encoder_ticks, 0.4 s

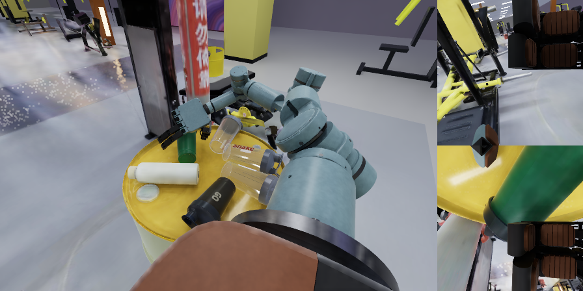R joints -52 12 64 -60 -34 -76 58, 474 -619 43, 32 -49 -81, -84 -55 0, 144, tips -79 -43 124, -125 -204 91, -100 -216 87, -14 -82 62, 5 -92 52. L joints -81 -74 -125 78 -78 -108 -1, 362 368 -179, 83 32 -46, 31 -95 -9, 147, tips -81 47 121, -118 210 87, -92 222 82, -12 82 61, 8 92 53. Torso joints 82. Base. Head -61 38. Camera 25 -52 532, 38 -70 -60, -88 -47 0
1456,2186,2772,1360,1658,1181,2704,144,-79,-43,124,-125,-204,91,-100,-216,87,-14,-82,62,5,-92,52,1130,1211,627,2933,1159,822,2037,147,-81,47,121,-118,210,87,-92,222,82,-12,82,61,8,92,53,82,0,0,2048,1349,2475

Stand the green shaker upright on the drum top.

1456,2186,2772,1360,1658,1181,2705,101,-76,-56,119,-104,-170,114,-80,-182,111,-14,-81,62,5,-92,53,1130,1211,627,2933,1159,822,2037,147,-81,47,121,-118,210,87,-92,222,82,-12,83,61,8,92,53,82,0,0,2048,1351,2475
